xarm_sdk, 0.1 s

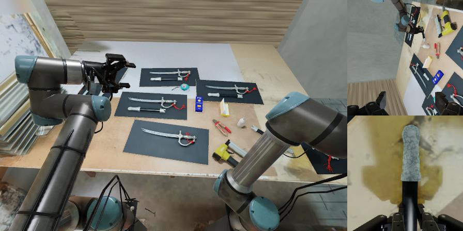R 464 -598 14, 0 0 -100, -74 67 0, 25. L 405 212 546, 46 -79 -41, -21 36 -91, 82. Camera -114 61 956, 63 -2 -78, 0 -100 2
right.set_servo_cartesian([464.1, -597.8, 13.9, 180.0, 0.2, -132.0])
right.set_gripper_position(242)
left.set_servo_cartesian([405.5, 212.2, 545.8, -114.4, 0.0, -149.7])
left.set_gripper_position(792)

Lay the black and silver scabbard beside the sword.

right.set_servo_cartesian([464.1, -597.8, 16.6, 179.9, 0.2, -132.0])
right.set_gripper_position(4)
left.set_servo_cartesian([405.5, 212.2, 545.8, -114.5, 0.0, -149.8])
left.set_gripper_position(799)
